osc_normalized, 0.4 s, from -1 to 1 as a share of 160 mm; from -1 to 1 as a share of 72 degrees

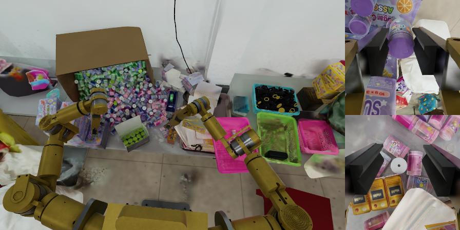R 567 30 120, 24 35 -91, 92 -37 10, 44. L 419 455 201, -12 35 -93, -94 -35 -1, 26. Camera -6 -38 1243, 49 3 -87, 9 -100 2

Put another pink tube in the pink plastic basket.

[0.008, -0.030, -0.230, -0.031, -0.026, 0.032, 0.04, -0.004, 0.002, -0.041, -0.001, 0.003, 0.005, 1.00]
